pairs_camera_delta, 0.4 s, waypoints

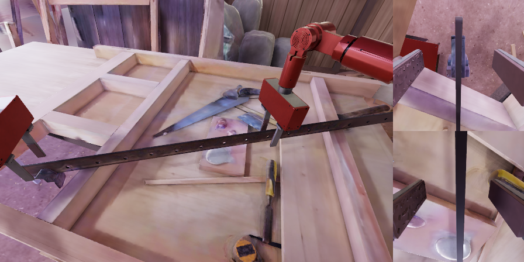R 241 16 627, 0 74 67, 20 65 -73, 65. L -442 92 508, -1 73 68, -21 -67 72, 72. Base. Camera 532, 0 -73 -68

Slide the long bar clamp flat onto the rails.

R: position x=+0 y=-17 z=-16 grip=+8 | L: position x=+0 y=-12 z=-11 | base forward=+0 left=+0 turn_left=+0.0
